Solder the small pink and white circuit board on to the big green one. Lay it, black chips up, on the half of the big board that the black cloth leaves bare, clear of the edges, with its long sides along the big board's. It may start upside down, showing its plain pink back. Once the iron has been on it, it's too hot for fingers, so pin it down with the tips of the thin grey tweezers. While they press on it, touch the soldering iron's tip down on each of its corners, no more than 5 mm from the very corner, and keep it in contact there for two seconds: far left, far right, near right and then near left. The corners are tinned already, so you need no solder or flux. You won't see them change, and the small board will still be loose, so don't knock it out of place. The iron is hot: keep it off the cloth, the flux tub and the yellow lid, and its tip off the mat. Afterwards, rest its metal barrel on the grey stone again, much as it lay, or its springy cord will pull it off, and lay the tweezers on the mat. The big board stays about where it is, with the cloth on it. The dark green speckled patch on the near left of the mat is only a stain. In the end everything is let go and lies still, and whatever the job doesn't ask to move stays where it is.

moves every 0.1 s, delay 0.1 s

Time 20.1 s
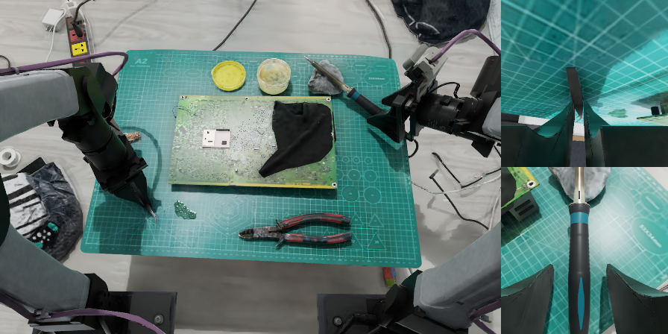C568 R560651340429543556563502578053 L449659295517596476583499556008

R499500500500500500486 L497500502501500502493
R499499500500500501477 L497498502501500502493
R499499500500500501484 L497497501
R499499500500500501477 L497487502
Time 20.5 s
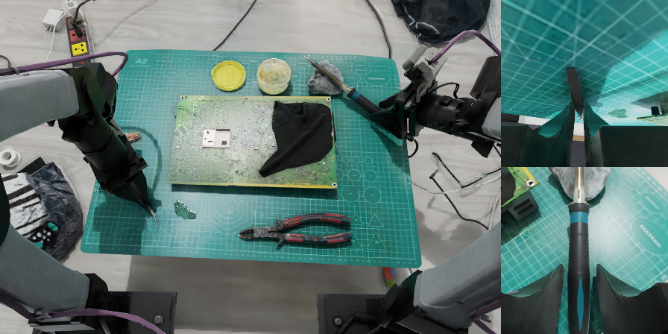C568 R561651340429543556563501578028 L449659295517596476583499556008

R499499500500500501485 L497478502
R499498499499500501484 L500463506
R499498500500500501485 L503451514506499499493
R499496500500500501479 L507451525509495499493
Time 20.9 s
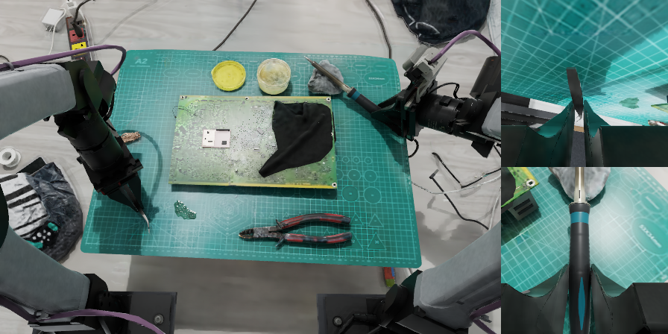C568 R561651340429543556563501578021 L447653292513595470584506555008

R499493500500500501479 L510456532509491500493
R499481500499500501479 L516465539508485501493
R498468500 L520471545507480502493
R494455498496500503490 L523477549506477502493
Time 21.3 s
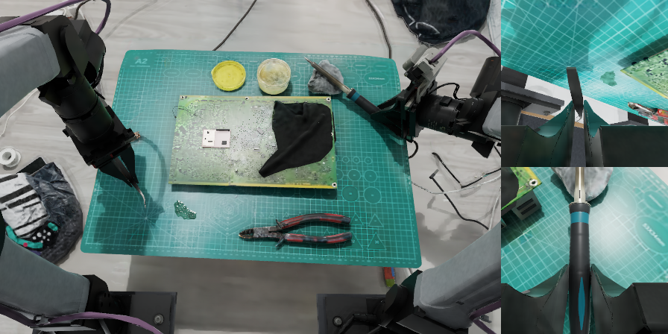C568 R560651338429544555563506578021 L448641301511597478580505560008

R492444502495500504490 L523480548504474502493
R482444497487501508490 L523480547503473501493
R472451490478501512490 L523479548504473501493
R463457482470501515490 L523479548504473500493
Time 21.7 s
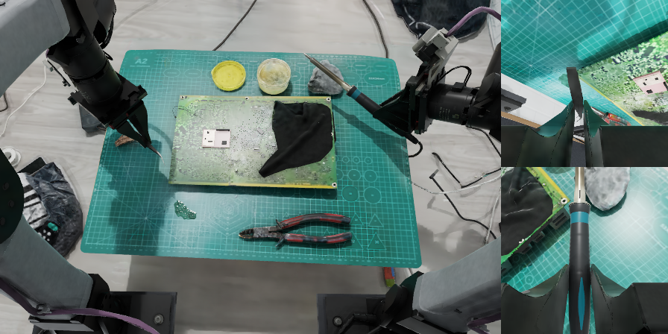C568 R556640333425546547562526574021 L454635316510598484565505576008

R460460480466502515490 L524479548504473500493
R460460480464504513490 L523479546504474499493
R458462478461505512490 L522480545504474499493
R458464476459505510490 L519483535503478498493
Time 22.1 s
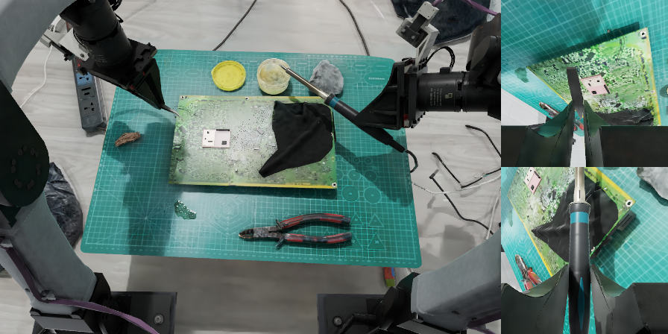C568 R544631325417549528556563555021 L459631331510599491545504589008

R457464475457506509490 L516486526502483498493
R457466476456506507490 L512489514501488497493
R457468475454506505490 L510491508501493497493
R461474477457506502490 L509493504501496497493
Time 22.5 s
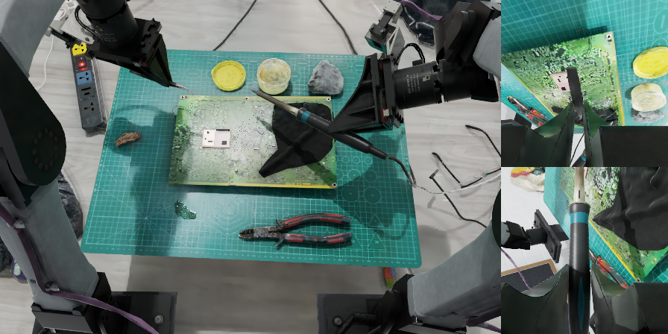C568 R530622315413550506550585517021 L462628338509599494531503595008

R465479480460506500490 L509493503501497497493
R475491488471505500490 L509494503501498497493
R483502494480504500490 L509493503501498497493
R490506498488503500490 L508494502500499497493
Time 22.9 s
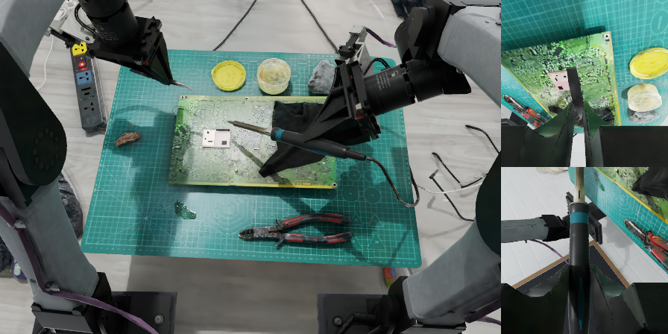C568 R520619308413548491549586483021 L462628338509599495529502596008

R493508498493502501490 L506496501500499497493
R494503498496501501490 L505499500500499497493
R495500497497500501490 L503499499
R495497498 L502500499
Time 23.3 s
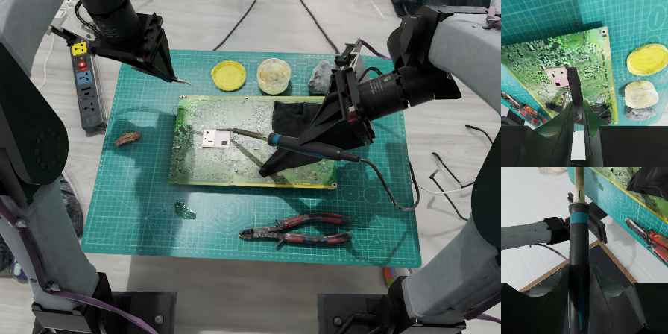C568 R520622308413548490549584477021 L463627339510599495528502596008

R495497498
R495497498
R495497498
R496498499
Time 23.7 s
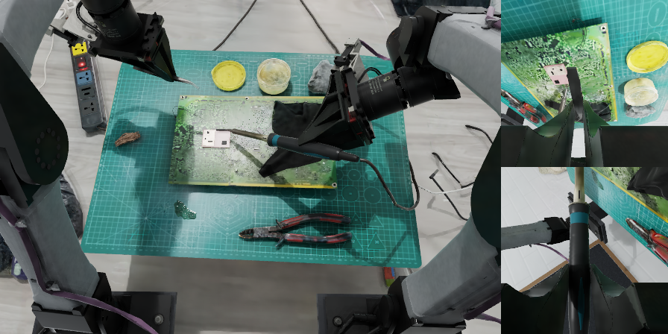C568 R519622308413548489549584476021 L464626339511599495528501596008

R497498500 L499500498
R498498500 L499500498
R499498500
hold
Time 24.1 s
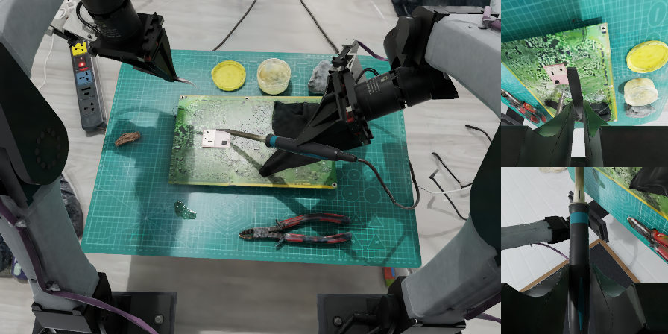C568 R519622308413548489549584476021 L464626339512599495528501596008

hold
hold
hold
hold
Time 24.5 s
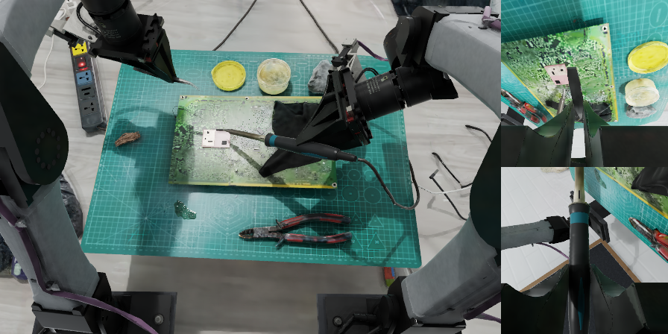C568 R518621308413547489548584476021 L464627338511599495528502596008

L502506495501500504493
L505512491502500508493
L510520482505500515493
L511521478509500521493
L508521476509499524493
